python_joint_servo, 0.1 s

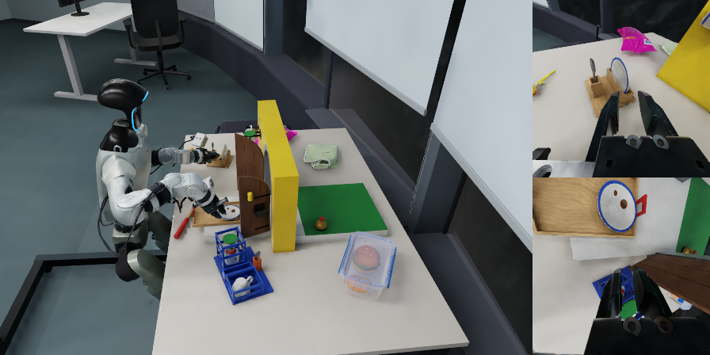R joints -55 -84 42 -30 17 38 52, 298 -164 124, 42 26 -87, 90 2 44, 13. L joints 4 28 -4 -38 -50 17 73, 259 284 72, 67 65 -36, 73 -67 16, 24. Camera 367 -1108 909, 6 82 -57, 100 -8 0
right.servo_j([-0.956, -1.463, 0.729, -0.528, 0.293, 0.667, 0.916])
right.gripper.move(0.013)
left.servo_j([0.062, 0.489, -0.077, -0.661, -0.878, 0.290, 1.270])
left.gripper.move(0.024)

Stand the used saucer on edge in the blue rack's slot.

right.servo_j([-1.005, -1.389, 0.825, -0.569, 0.130, 0.585, 0.959])
